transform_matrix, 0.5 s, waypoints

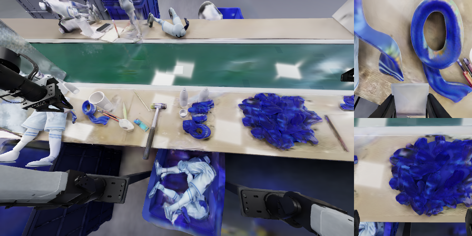R 272 -350 305, 46 1 -89, 1 -100 -1, 98. L 282 500 102, 1 1 -100, 53 -85 0, 29. Camera 100 7 450, 42 6 -91, 7 -100 -3
right matrix: 0.886 0.009 0.463 0.272 0.004 -1.000 0.012 -0.350 0.463 -0.009 -0.886 0.305; gripper: 0.098
left matrix: 0.846 0.532 0.013 0.282 0.532 -0.847 0.011 0.500 0.017 -0.003 -1.000 0.102; gripper: 0.029

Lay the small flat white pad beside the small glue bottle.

left matrix: 0.948 0.315 0.038 0.405 0.315 -0.949 0.016 0.550 0.041 -0.003 -0.999 0.088; gripper: 0.026
